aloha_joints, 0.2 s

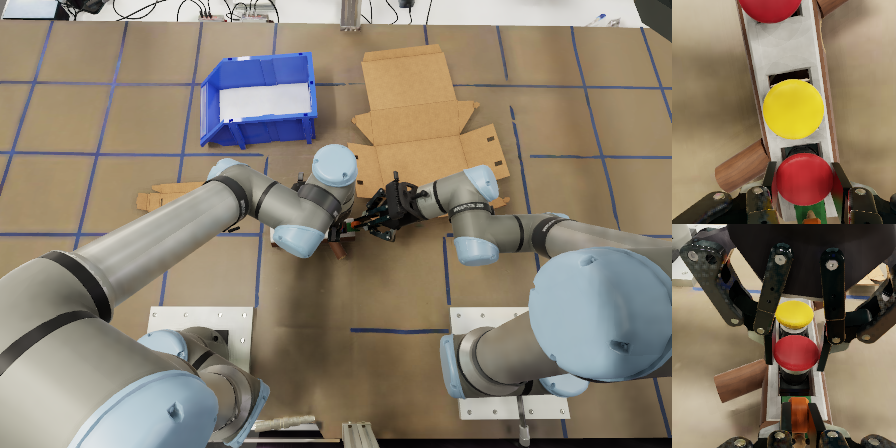R joints 92 -82 144 -150 -40 -94, 316 -17 84, -7 77 -64, 100 9 0, 14. L joints -119 -95 -126 -50 89 -115, 311 43 85, -3 -2 -100, 100 -7 -2, 40. Camera 28 52 959, 31 -1 -95, 0 -100 1
[-2.076, -1.660, -2.195, -0.871, 1.558, -2.001, 0.45, 1.612, -1.429, 2.520, -2.626, -0.693, -1.637, 0.16]

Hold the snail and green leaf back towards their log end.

[-2.074, -1.654, -2.195, -0.873, 1.558, -1.999, 0.00, 1.610, -1.429, 2.520, -2.622, -0.699, -1.638, 0.00]
